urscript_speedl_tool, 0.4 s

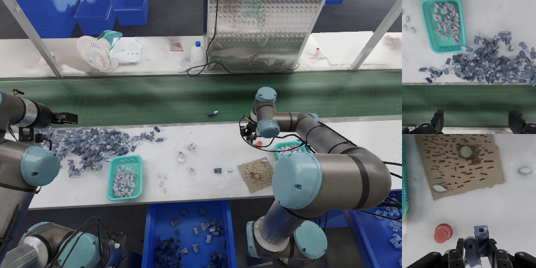R 258 945 594, 0 100 0, -100 0 -8, 35. L -467 618 450, -1 88 48, -100 1 -4, 87. Camera 1047, 1 84 55, 100 -1 0

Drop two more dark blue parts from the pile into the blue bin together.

speedl(in_tool([0.130, 0.247, 0.032, 0.00, 0.00, -0.82]), a=5) # right
rq_move(255) # right
speedl(in_tool([0.000, 0.000, 0.000, 0.00, 0.00, 0.00]), a=5) # left
rq_move(0) # left
